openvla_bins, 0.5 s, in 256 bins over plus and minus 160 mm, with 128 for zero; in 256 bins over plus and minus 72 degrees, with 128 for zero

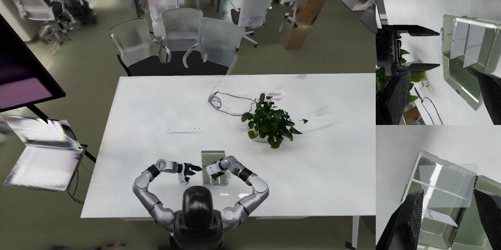R 141 275 1078, -43 49 76, -34 -87 36, 48. L 52 267 1043, 86 26 44, -51 48 71, 66. Camera 1192, -2 -55 -83

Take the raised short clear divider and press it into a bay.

117 130 122 130 121 124 145 128 128 128 128 128 128 207
